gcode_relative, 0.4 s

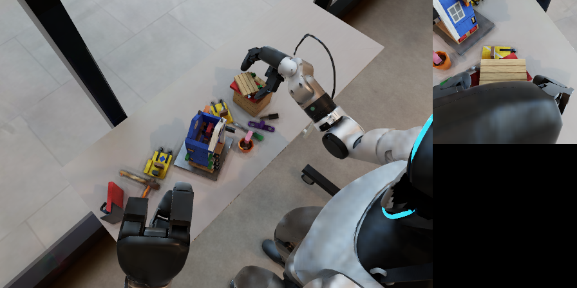R 389 -213 99, 31 64 -70, 90 -44 -1, 85, tips -24 34 130, -29 131 125, -51 43 53. L 251 153 313, 52 -79 -31, -15 -45 88, 29, tips 20 62 126, 16 93 124, 47 33 51. Camera 134 191 719, 28 -30 -91, -73 -68 0

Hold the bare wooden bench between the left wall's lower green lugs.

T1 G91 G1 X0.0 Y0.3 Z-0.1 A-0.2 B-0.1 C0.4 S66.0
T1 M100 (thumb) 1.0 9.8 1.1
T1 M100 (index) 1.5 -5.7 0.5
T2 G91 G1 X0.0 Y0.0 Z0.0 A0.0 B0.0 C0.0 S25.7
